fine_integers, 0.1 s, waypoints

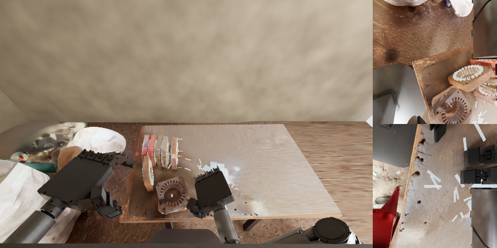R 296 -110 24, -17 -33 -93, -85 53 -4, 51, tips -107 -44 148, -125 -94 142, -106 -117 150, -51 -80 42, -34 -101 42. L 251 230 228, -8 -12 -99, 91 41 -12, 131, tips -106 20 158, -179 163 137, -155 185 137, -47 84 40, -29 104 40. Base. Camera 33 -1 758, 72 0 -70, 0 -100 1
29572,-11012,2392,13543,-24641,3101,5119,-10731,-4376,14783,-12540,-9366,14193,-10593,-11666,14959,-5145,-8002,4176,-3432,-10092,4239,25106,23046,22785,-16923,-26277,2244,13147,-10582,1996,15807,-17885,16329,13676,-15538,18510,13745,-4708,8392,3979,-2856,10353,4044,0,0,0

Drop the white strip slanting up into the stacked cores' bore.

29308,-11058,2369,14226,-24322,3220,5037,-10751,-4375,14782,-12547,-9380,14235,-10608,-11681,14962,-5187,-8026,4070,-3429,-10092,4254,25115,23070,22791,-16904,-26338,2224,13081,-10512,1900,15828,-17986,16433,13646,-15636,18609,13665,-4734,8412,3911,-2896,10379,3908,-1,2,-5
